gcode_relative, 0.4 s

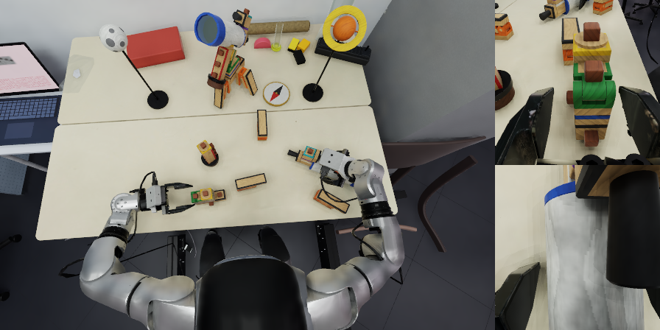R 307 -267 23, 32 30 -90, 89 -43 17, 75. L 226 164 75, 13 -96 -26, -99 -13 -2, 51. Camera 138 0 703, 27 -1 -96, -5 -100 0

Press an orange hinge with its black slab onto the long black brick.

T1 G91 G1 X0.4 Y0.0 Z0.1 A0.0 B0.0 C0.0 S75.4
T2 G91 G1 X2.4 Y-32.5 Z-11.1 A0.0 B0.0 C-0.3 S51.7
